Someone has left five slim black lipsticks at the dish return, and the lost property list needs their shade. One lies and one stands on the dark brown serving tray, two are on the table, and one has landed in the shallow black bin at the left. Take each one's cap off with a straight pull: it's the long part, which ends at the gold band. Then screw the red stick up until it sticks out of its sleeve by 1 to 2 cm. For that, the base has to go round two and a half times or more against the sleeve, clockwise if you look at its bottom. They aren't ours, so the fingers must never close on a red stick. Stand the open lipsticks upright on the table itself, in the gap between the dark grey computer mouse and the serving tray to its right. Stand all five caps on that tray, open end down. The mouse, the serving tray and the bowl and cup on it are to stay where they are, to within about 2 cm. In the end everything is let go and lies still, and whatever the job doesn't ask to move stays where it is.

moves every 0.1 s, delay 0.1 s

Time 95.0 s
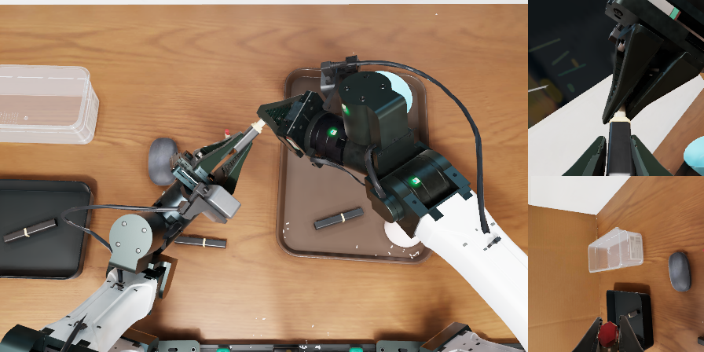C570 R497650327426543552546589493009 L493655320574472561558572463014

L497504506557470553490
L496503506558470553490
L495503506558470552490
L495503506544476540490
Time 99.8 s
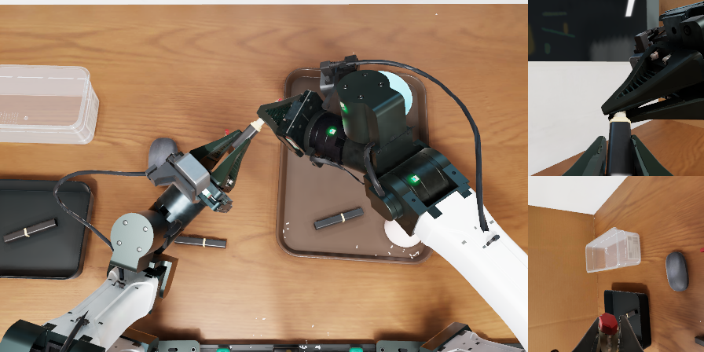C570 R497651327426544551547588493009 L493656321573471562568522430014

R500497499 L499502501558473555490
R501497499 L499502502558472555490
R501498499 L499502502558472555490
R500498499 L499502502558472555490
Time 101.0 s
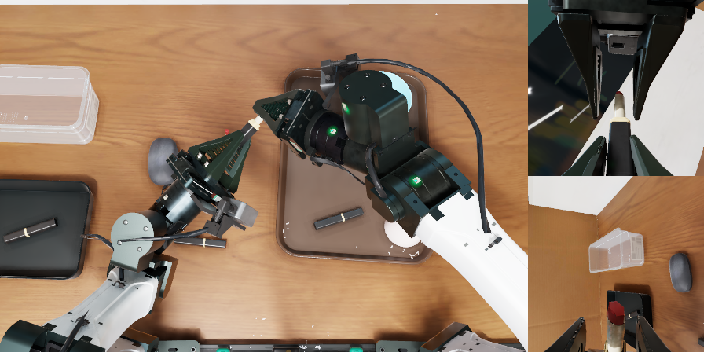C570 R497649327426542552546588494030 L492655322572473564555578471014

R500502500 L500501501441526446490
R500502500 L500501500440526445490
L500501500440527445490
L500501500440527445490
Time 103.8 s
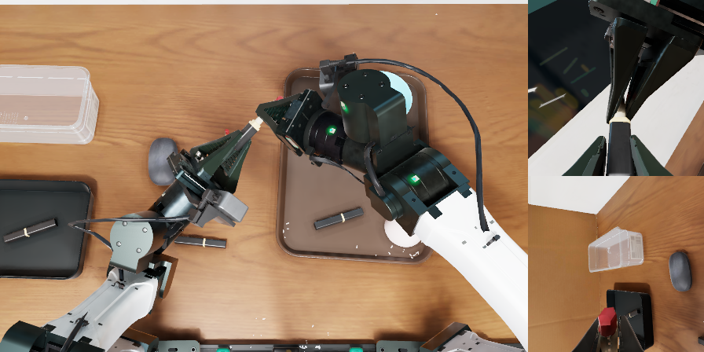C570 R497650327425543551546589493009 L492654321572472563552583477014

L499503503544478543490
R502501499 L498503503531484530490
R502501499500500500522 L498503503500498502490
R501501499500500500522 L499503502475509479490
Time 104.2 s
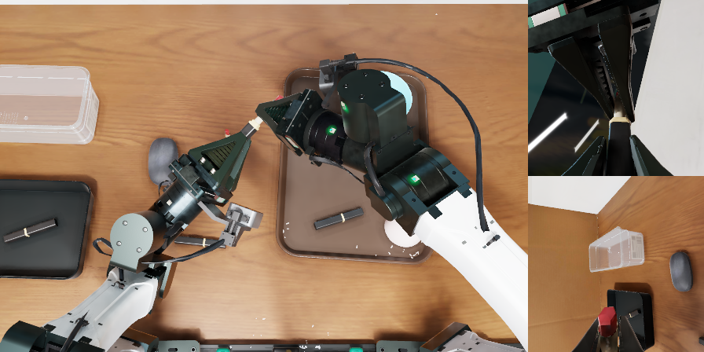C570 R497650327425542551546589493018 L492653321571473565522596516014

R501501499500500499512 L499502502457517462490
L499502502447522453490
L500501501443525448490
L500501501440526445490
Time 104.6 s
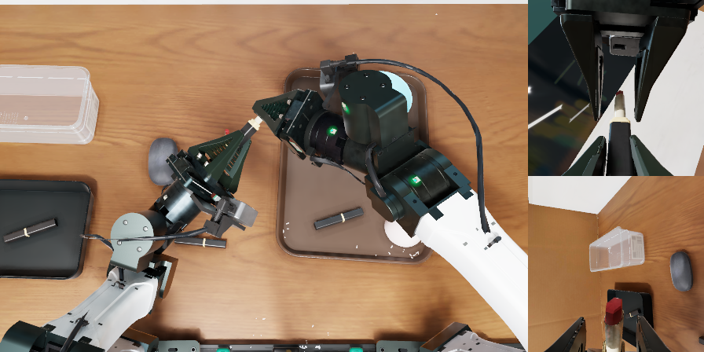C570 R497649327425542551546589494030 L492655322572473564556577470014

L500501501439527444490
L500501501439527444490
L500501501439527444490
L500500500439527444490
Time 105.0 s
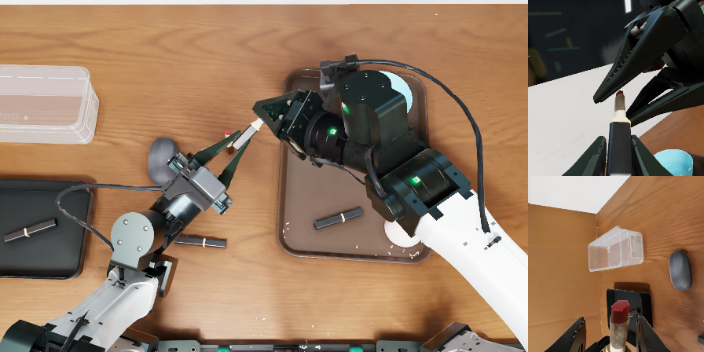C570 R497650327426543551546588493030 L493656321573471562567510427014

L500500500439527444490
L500500500439527444490
L500500500439527444490
L500500500439527444490
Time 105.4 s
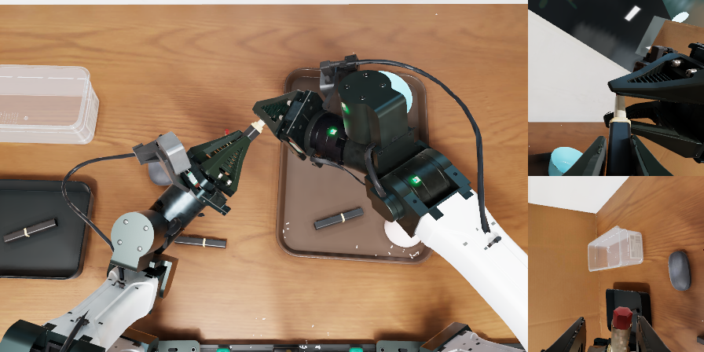C570 R497650327426543551547588494030 L494656320571468562533437430014

L500500500439527444490
L500500500439527444490
L500501500456519460490
L500501500473512475490
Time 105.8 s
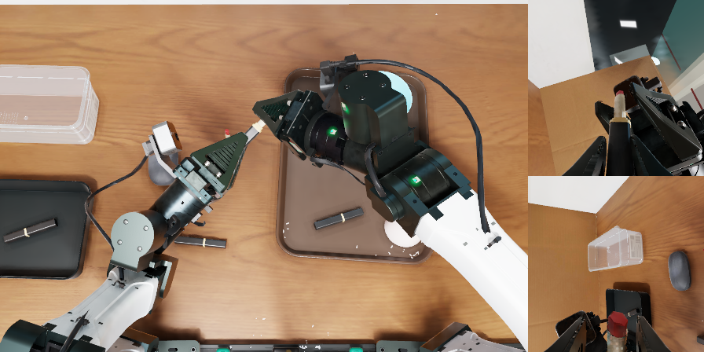C570 R497650327426543551547588494030 L495655319569467564477406475014

L500501500486506488490
L500501500493503494490
L500500500496501497490
hold
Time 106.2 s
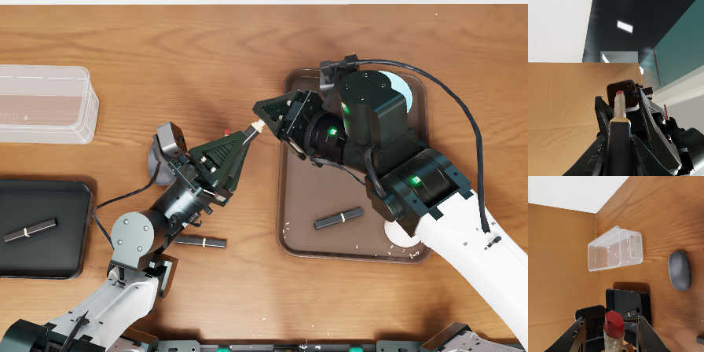C570 R497650327426543551547588494030 L494655319569466564467407487014

hold
hold
hold
hold
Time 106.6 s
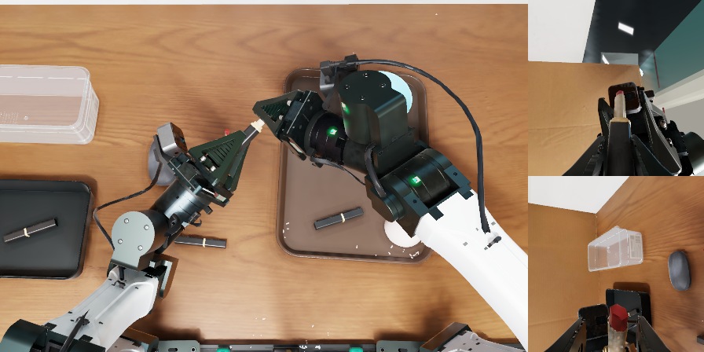C570 R497650327426543551547588494030 L494655319568467565466407489014

hold
hold
hold
hold
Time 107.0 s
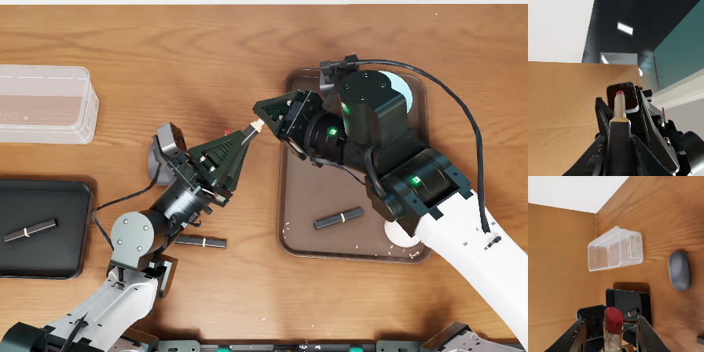C570 R497650327426543551547588494030 L494655319568467565466407488014

R499500500500500501476 L500500500502500502490
R499499500500500501476 L500500500503499503490
R500500500500500500491 L501500499519492518490
L502501499535485533490
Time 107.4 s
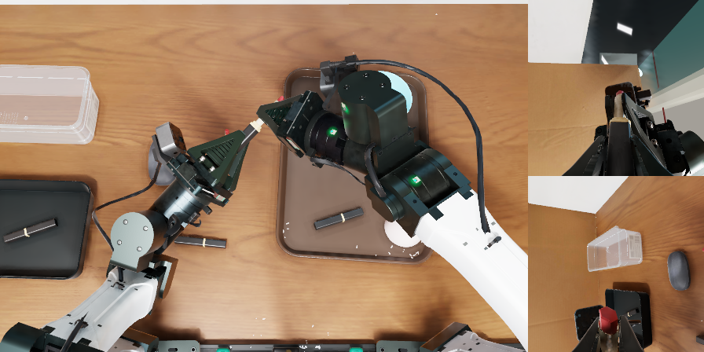C570 R497650327426543551547588493009 L494654319568467565470406484014

L501501500547480544490
L500502500553477550490
L501503500555476553490
L502503500557475554490
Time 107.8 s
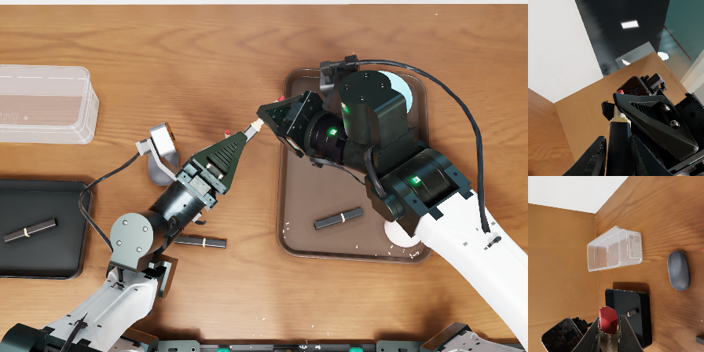C570 R497650327426543551547588493009 L494655319570467563517421440014

L502503500557475555490
L502504501557474555490
L501504501558474556490
L500505502557473555490
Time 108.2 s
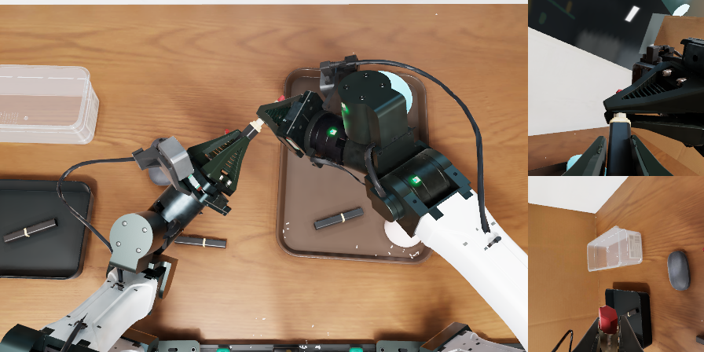C570 R497650327426543551547588493009 L493655320572469562560484422014

L500504502557473555490
L500505503557473555490
L499504503557473555490
L499504503557472555490
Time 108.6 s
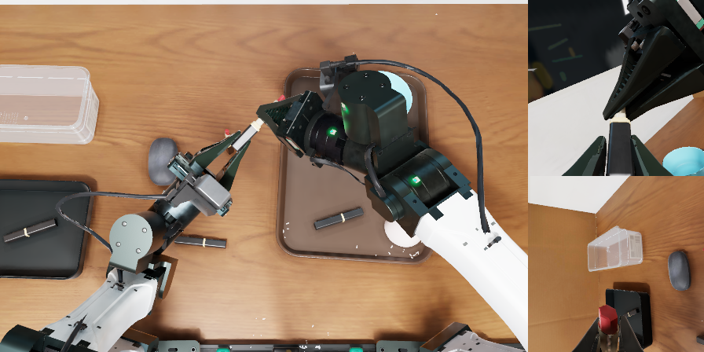C570 R497650327426543551547588494009 L492655321573472562565558450014

L499504503557472554490
L499504504557472554490
L498504505544478541505
L498504505530484529500
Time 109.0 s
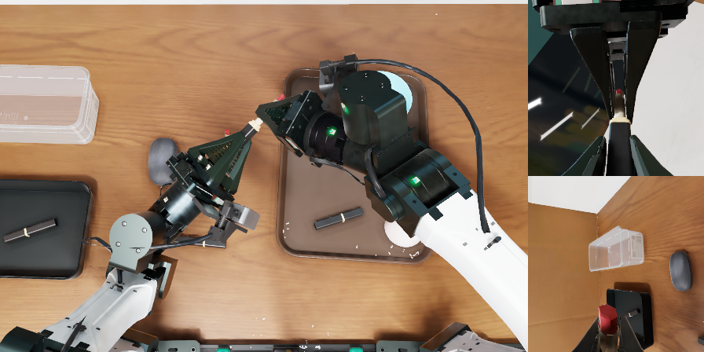C570 R497649327425542551546588494009 L492653321572474564526596510014

R501501501 L498504504516490516532
R502500501 L498503504508494509532
R507498506 L499503504504496504517
R512495511 L499503503501498502500
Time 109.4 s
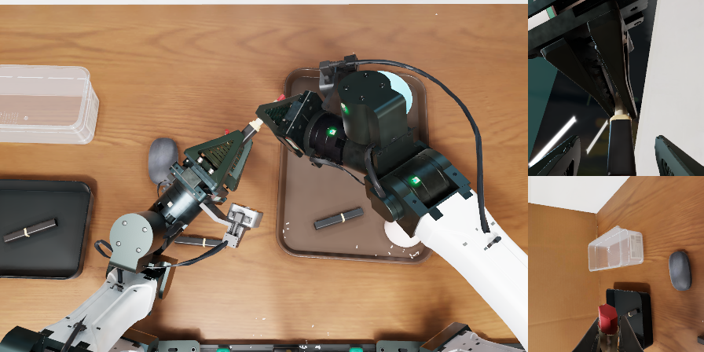C570 R498650327426543551547588493009 L491653321571474566516596522045

R514494516502498499500 L500503502485505487500
R513494518505496498500 L500503502470513473500
R505507516509493495500 L500503502457519461500
R499517513513491491500 L500503502450522454500
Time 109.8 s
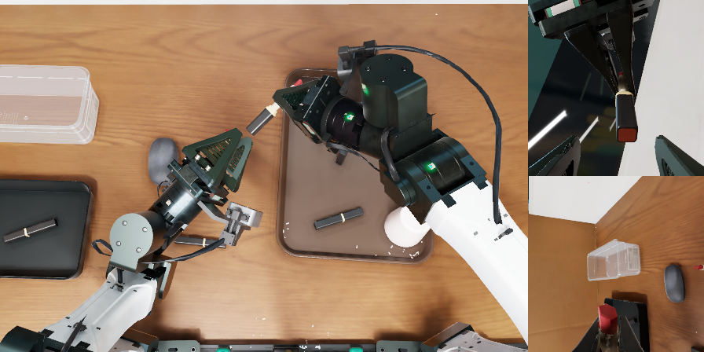C570 R504648333428542555548587496009 L491654321571474566533594502045

R494522508514490490500 L501503501447524451500
R494531505512491488500 L501502501445525450500
R494535504511491488500 L501503501444525449500
R494534504511492489500 L501503501444525449500
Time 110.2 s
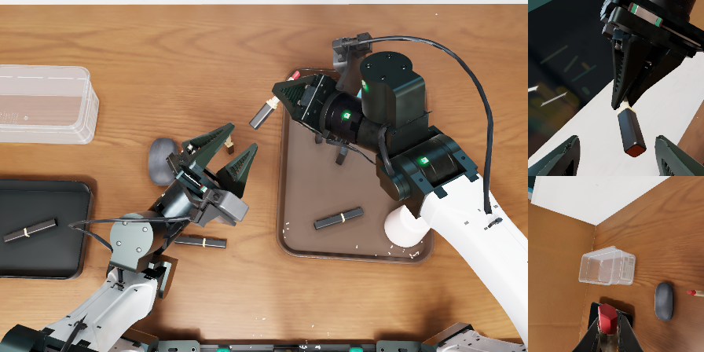C570 R502651336427539556555582515009 L492655321572472563565558452045

R494534503511492489500 L501503501444525449500
R494534503510493488500 L501503501444525449500
R494535504510493488500 L501503501444525448500
R494534504511494488500 L500503502444525448500
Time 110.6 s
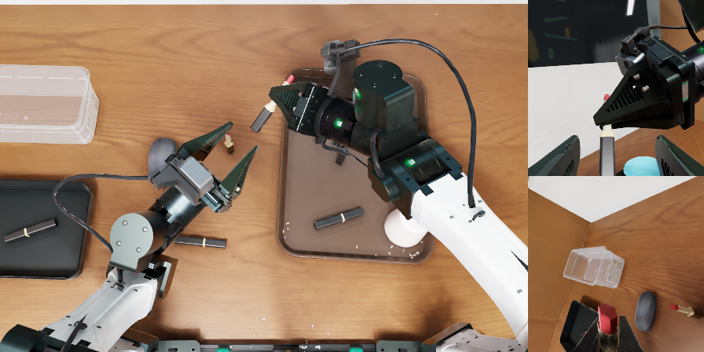C570 R501658338426537557561573531009 L493656320572469562560482422045

R494535503511494488500 L500503502443525449500
R494535502510494488500 L500503501444525449500
R494535502510494488500 L501502501444525449500
R493535502511494488500 L501501500445525449500
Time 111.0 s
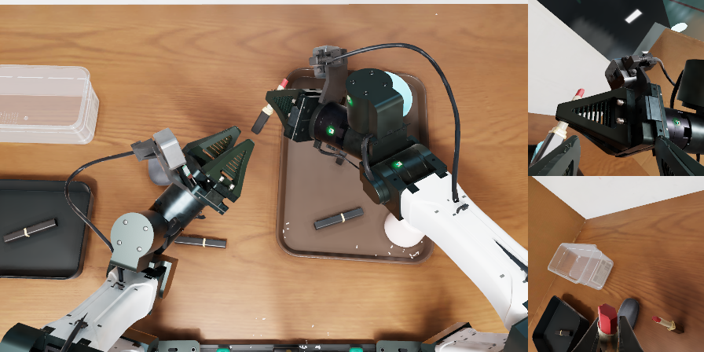C570 R500664339427536558564564542009 L494656319571468563525429435045

R493535502511494488500 L497508498454516463500
R493536502510494488500 L494514496463508478500
R494536501510494488500 L490516492470502490500
R494535501511494488500 L487515491475498496500
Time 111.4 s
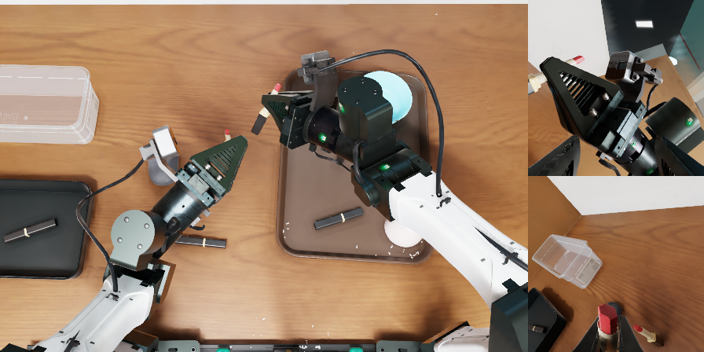C570 R498670341426534559567549556009 L493662317570483570498402479045

R494535501511494487500 L485515491477497498500
R494536501510494487500 L486515492479496500500
R494535501510494488500 L487513493480496500500
R494535500510494488500 L487507494481496501500
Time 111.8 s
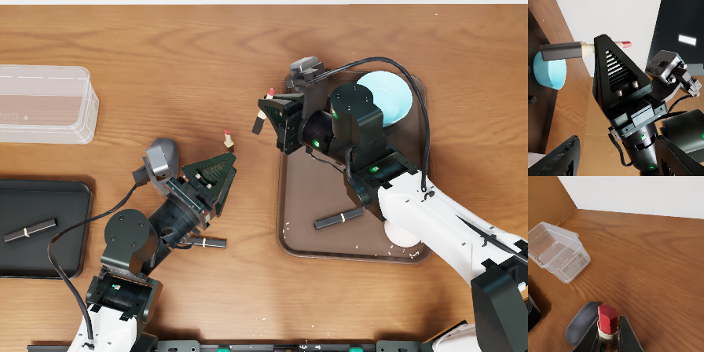C570 R497676343427532560568536564009 L488673313567507574502400507045

R494536499510494488500 L487500496483495500500
R494536499511494488500 L488498497484495500500
R495536499510494488500 L489500497483496501500
R495537499510494488500 L488503497482496501500
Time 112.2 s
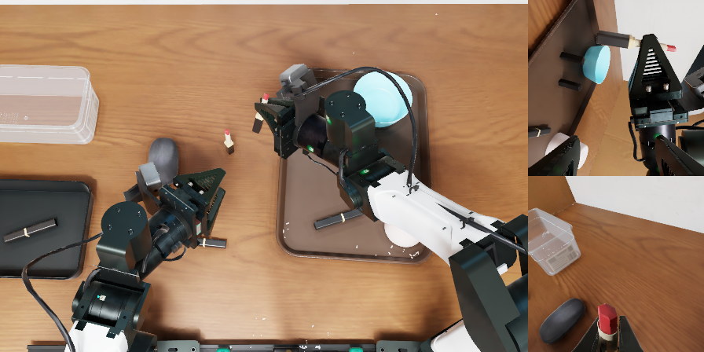C570 R496682344426531560567521572009 L484681310562531572506406535045

R495536499509494488500 L489502497482496501500
R495537498508494489500 L490504497482496501500
R496538497506495491500 L491505497481497501500
R496540495504496492500 L490508497480497501500
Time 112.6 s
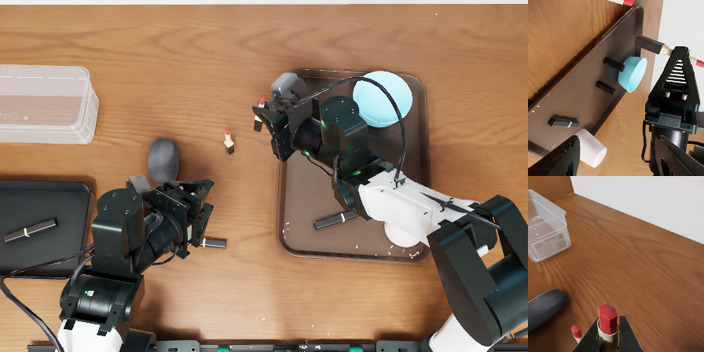C570 R495689346426529561565506576009 L478687307555552566507419558045

R497542494502497493500 L491507497481497502500
R497542493501497494500 L492507497481498502500
R498542493499498495500 L492507498482498502495
R499542493497498496500 L490509499482498502495
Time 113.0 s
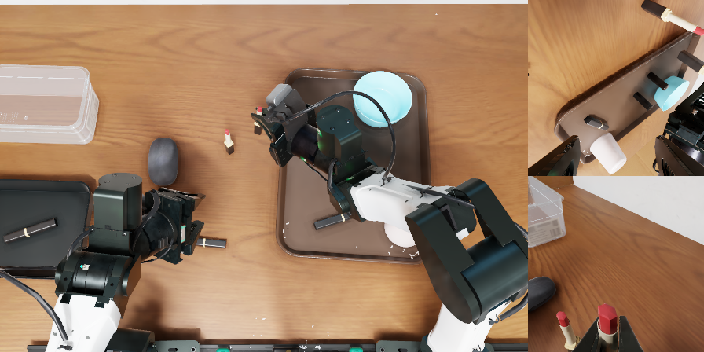C570 R494698347426529561563499578009 L474696303549573548507443582042

R499540492497499497500 L490510499481497502500
R499538492497499497500 L490511499481498503500
R499535492496499497500 L490512499481498503500
R499532492496499498500 L489513500482497504500
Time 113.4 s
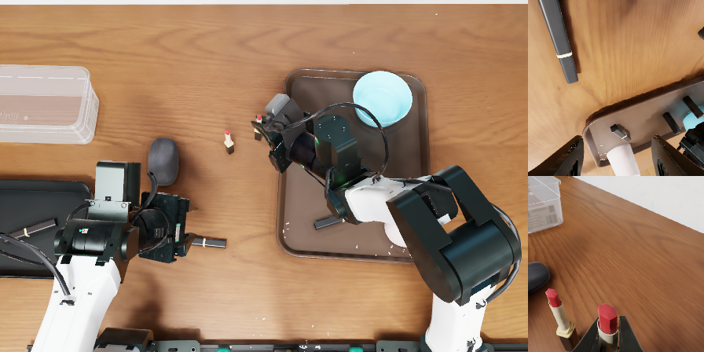C570 R494704347426529561563498578009 L470702299545584530506464593041

R499526491496499498500 L492507503489498503500
R500524491496499498500 L493505504490498502500
R500521491496499498500 L493504503490498502500
R499521492496499498500 L492506503489498502500
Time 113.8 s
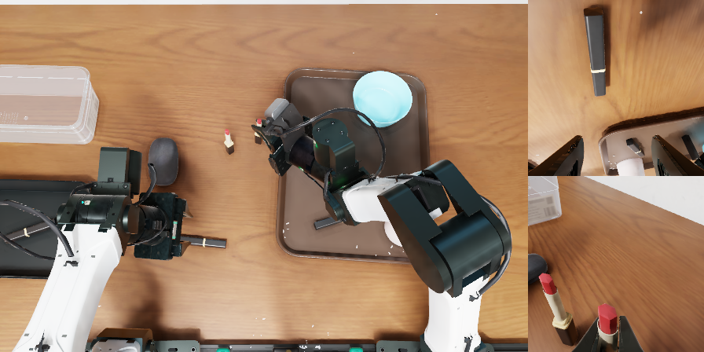C570 R494707347426530561563498578009 L468706297541590515504482598041

R500520492496499498500 L493505504492498502500
R500520492497499498500 L495504505494499502500
R499518492497499499500 L495503504494499501500
R500519492497499498500 L495503504493499501500
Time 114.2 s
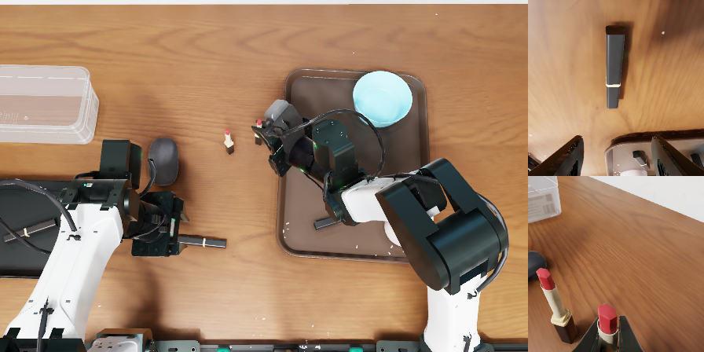C570 R494708347426529561563498578009 L466709297539592507503491600041

R500519491496499498500 L495503504493498501500
R500518491496499498500 L496502505495499501500
R500518491497499498500 L497500505497499501500
R500518491497499498500 L498498506
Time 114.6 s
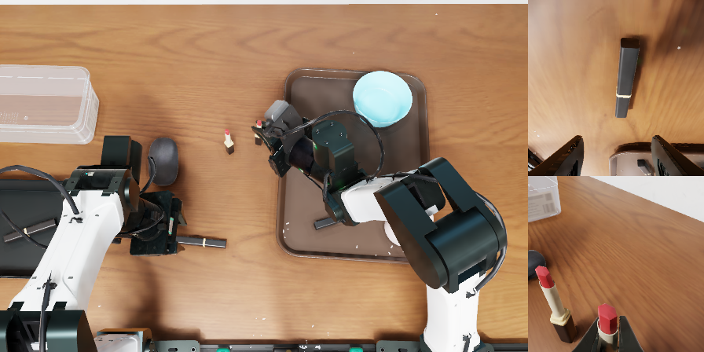C570 R494709347426530560563498578009 L465711296538593501502498600041

R499515493497499498500 L499497507
R499508496 L500497507
R499502499 L500497506
L500497506
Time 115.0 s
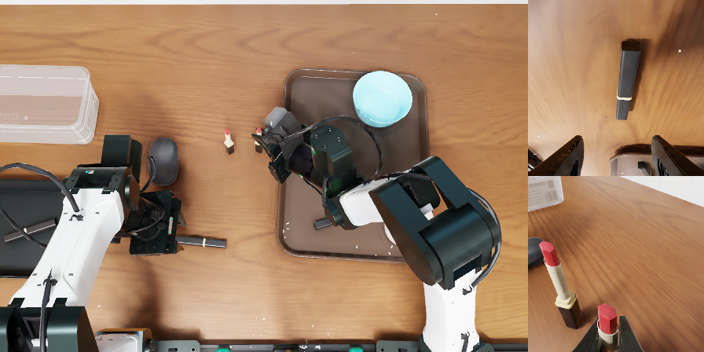C570 R494712345426532559562499578009 L465711296537593501502498600041

L500498505
L500499503
hold
hold
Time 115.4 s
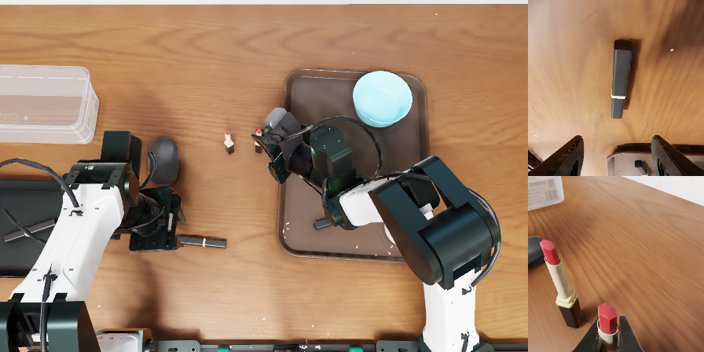C570 R494713345426533559562499578009 L465710297537593501502498600041

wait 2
L500508500
L499516500500501499500
L498529499500503499500
L497540494498505500500
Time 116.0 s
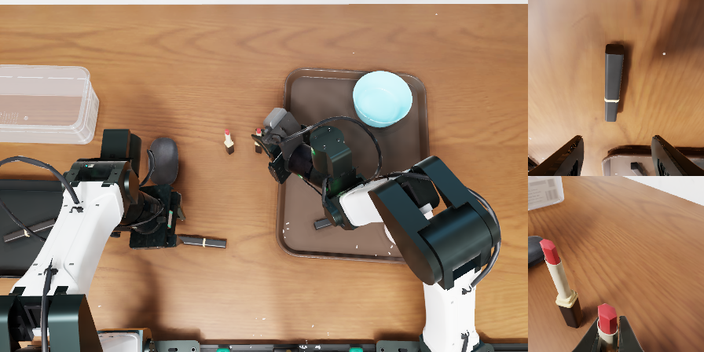C570 R494713345426533559562499578009 L464713300537593503502496600041

L498542489497505500500
L498539488497505500500
L498530488498504500500
L499524488498503500500
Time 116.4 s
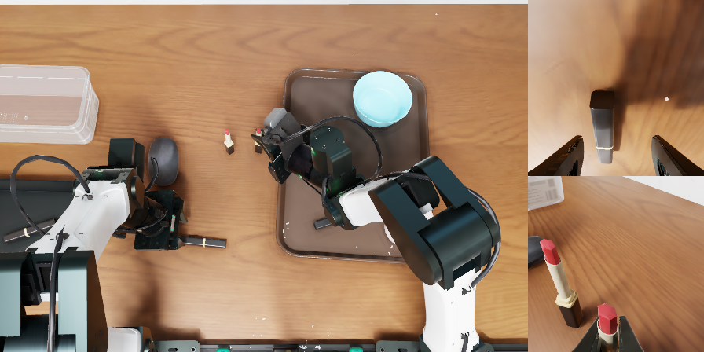C570 R494713345426533559562499578009 L463725300538593501505497600041

L500515489498502500500
L500510489
R500500500500500500528 L500507490498502500490
R500500500500500500528 L500506490499502500490
